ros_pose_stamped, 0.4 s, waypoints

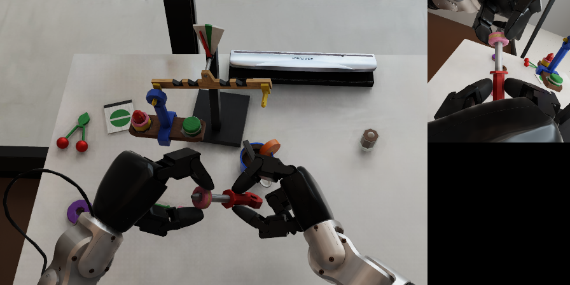R 260 -40 96, 9 96 -26, 95 0 32, 14, tips -12 67 124, -12 90 121, -48 37 56. L 241 7 147, -5 -86 -50, 67 -40 63, 26, tips 22 69 122, 26 103 127, 51 42 48. Camera -3 -26 708, 50 2 -87, -2 -100 -4
right_pose: {position: {x: 0.2601, y: -0.0399, z: 0.0964}, orientation: {x: -0.489, y: -0.626, z: -0.511, w: 0.329}}
right_gripper: {position: 0.0145}
right_thumb: {thumb_x: -0.0122, thumb_y: 0.0673, thumb_z: 0.1237}
right_index: {index_x: -0.0119, index_y: 0.0900, index_z: 0.1214}
right_middle: {middle_x: -0.0480, middle_y: 0.0366, middle_z: 0.0562}
left_pose: {position: {x: 0.2414, y: 0.0074, z: 0.1469}, orientation: {x: 0.813, y: 0.298, z: -0.198, w: 0.459}}
left_gripper: {position: 0.0263}
left_thumb: {thumb_x: 0.0222, thumb_y: 0.0686, thumb_z: 0.1215}
left_index: {index_x: 0.0256, index_y: 0.1027, index_z: 0.1270}
left_middle: {middle_x: 0.0508, middle_y: 0.0425, middle_z: 0.0477}

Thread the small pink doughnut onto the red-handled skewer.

right_pose: {position: {x: 0.2601, y: -0.0398, z: 0.0965}, orientation: {x: -0.489, y: -0.625, z: -0.511, w: 0.329}}
right_gripper: {position: 0.0000}
right_thumb: {thumb_x: -0.0122, thumb_y: 0.0674, thumb_z: 0.1236}
right_index: {index_x: -0.0120, index_y: 0.0901, index_z: 0.1214}
left_pose: {position: {x: 0.2413, y: 0.0065, z: 0.1469}, orientation: {x: 0.813, y: 0.298, z: -0.198, w: 0.459}}
left_gripper: {position: 0.0449}
left_thumb: {thumb_x: 0.0238, thumb_y: 0.0635, thumb_z: 0.1223}
left_index: {index_x: 0.0266, index_y: 0.1066, index_z: 0.1279}
left_middle: {middle_x: 0.0508, middle_y: 0.0425, middle_z: 0.0475}
